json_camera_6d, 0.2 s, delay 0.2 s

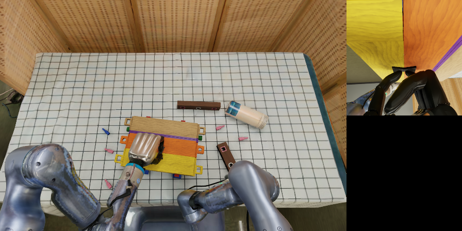R 244 230 798, -20 -10 97, 93 -34 16, 59, tips -26 92 120, -40 139 137, -40 85 90, -52 87 72, -66 87 59. L -41 128 701, 64 35 68, 14 -93 35, 7, tips 13 98 103, 38 109 132, 33 85 81, 45 87 64, 61 89 53. Camera 850, -1 -38 -93
{"right": {"position": [0.244, 0.230, 0.798], "rotation": [-0.318, -0.934, -0.163, 0.926, -0.343, 0.157], "gripper": 0.059, "thumb": [-0.026, 0.092, 0.120], "index": [-0.040, 0.139, 0.137], "middle": [-0.040, 0.085, 0.090], "ring": [-0.052, 0.087, 0.072], "little": [-0.066, 0.087, 0.059]}, "left": {"position": [-0.041, 0.128, 0.701], "rotation": [-0.756, 0.132, 0.642, 0.137, -0.926, 0.352], "gripper": 0.007, "thumb": [0.013, 0.098, 0.103], "index": [0.038, 0.109, 0.132], "middle": [0.033, 0.085, 0.081], "ring": [0.045, 0.087, 0.064], "little": [0.061, 0.089, 0.053]}}

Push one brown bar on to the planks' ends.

{"right": {"position": [0.244, 0.229, 0.798], "rotation": [-0.322, -0.932, -0.166, 0.923, -0.348, 0.163], "gripper": 0.023, "thumb": [-0.023, 0.097, 0.113], "index": [-0.040, 0.128, 0.136], "middle": [-0.040, 0.085, 0.090], "ring": [-0.052, 0.087, 0.072], "little": [-0.066, 0.087, 0.059]}, "left": {"position": [-0.043, 0.130, 0.703], "rotation": [-0.759, 0.136, 0.636, 0.136, -0.923, 0.359], "gripper": 0.004, "thumb": [0.013, 0.098, 0.103], "index": [0.038, 0.109, 0.132], "middle": [0.033, 0.085, 0.081], "ring": [0.045, 0.087, 0.064], "little": [0.061, 0.089, 0.053]}}
